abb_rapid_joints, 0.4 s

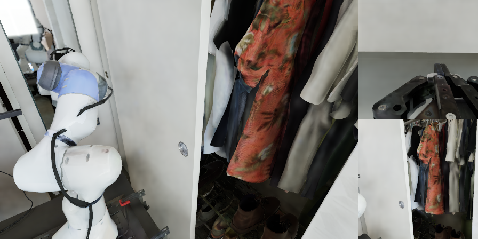R joints 62 58 36 -71 -114 93 23, 317 776 244, 97 14 -19, -18 -9 -98, 0. Camera 8 -481 737, 48 69 -54, 82 -57 0
MoveAbsJ [61.6,57.7,36.1,-71.5,-114.2,92.9,23.4], vmax, fine, tool0;
g_MoveTo 0.0;

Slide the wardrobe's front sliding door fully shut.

MoveAbsJ [63.3,66.1,32.6,-58.8,-121.4,100.4,24.4], vmax, fine, tool0;
g_MoveTo 0.3;
